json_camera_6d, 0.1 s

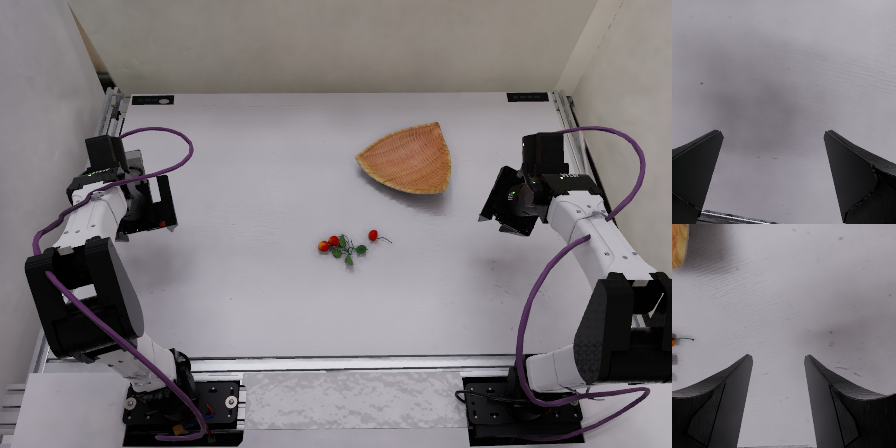R 308 -9 979, -5 2 100, 90 44 4, 44. L -379 11 1007, -12 12 99, 96 -22 15, 87. Camera 963, -1 -51 -86
{"right": {"position": [0.308, -0.009, 0.979], "rotation": [0.436, -0.899, 0.035, 0.899, 0.437, 0.037], "gripper": 0.044}, "left": {"position": [-0.379, 0.011, 1.007], "rotation": [-0.237, -0.968, 0.085, 0.964, -0.224, 0.145], "gripper": 0.087}}

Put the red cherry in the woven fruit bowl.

{"right": {"position": [0.271, -0.015, 0.978], "rotation": [0.222, -0.972, 0.074, 0.972, 0.227, 0.068], "gripper": 0.044}, "left": {"position": [-0.379, 0.011, 1.007], "rotation": [-0.237, -0.968, 0.085, 0.964, -0.224, 0.145], "gripper": 0.087}}
